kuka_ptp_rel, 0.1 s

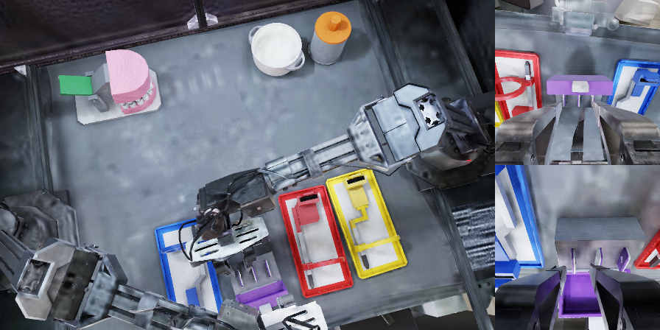R joints 5 40 -25 30 78 84, -162 43 72, -49 -7 -87, 9 -100 3, 22. L joints -30 44 -50 7 101 54, -240 6 142, 17 2 -99, -10 99 0, 35. Camera -159 20 887, 24 -5 -97, -23 -97 -1

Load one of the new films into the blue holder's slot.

L: GRIP(35.9)
